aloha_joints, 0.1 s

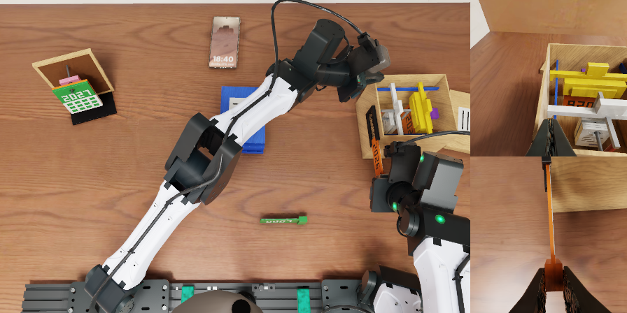R joints -14 48 26 -35 -10 -12, 228 -283 105, 55 1 -83, 1 -100 -1, 12. L joints -43 154 134 -4 41 17, 445 -285 150, 7 -95 -31, -100 -8 1, 0. Camera 3 20 883, 34 0 -94, 0 -100 0
[-0.749, 2.682, 2.330, -0.063, 0.720, 0.291, 0.00, -0.250, 0.837, 0.451, -0.610, -0.172, -0.212, 0.13]

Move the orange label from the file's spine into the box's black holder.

[-0.747, 2.706, 2.308, -0.084, 0.714, 0.293, 0.00, -0.235, 0.874, 0.463, -0.582, -0.163, -0.201, 0.10]
